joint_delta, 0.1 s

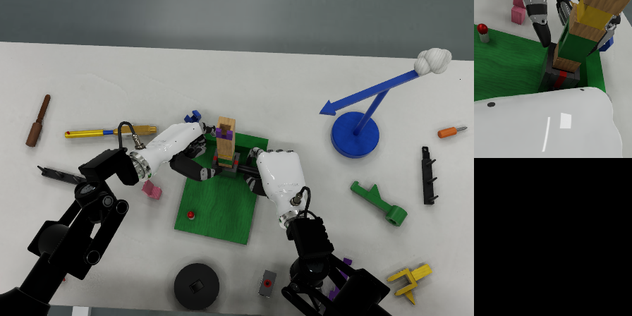R joints 32 2 34 78 -124 -5 -37, 460 6 24, 23 75 -62, 96 -7 27, 17, tips -42 133 182, -43 172 195, -48 131 147, -67 136 137, -87 143 129. L joints -34 12 -58 -68 98 -20 5, 466 54 73, -13 -85 -51, 99 -13 -3, 39, tips 18 105 196, 16 177 200, 28 130 154, 49 134 148, 71 139 144. Camera 195 9 956, 30 2 -96, 6 -100 0

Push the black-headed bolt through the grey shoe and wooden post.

R500500500500500500500483t500500500 L489508522467516503549507t500501500i500499500
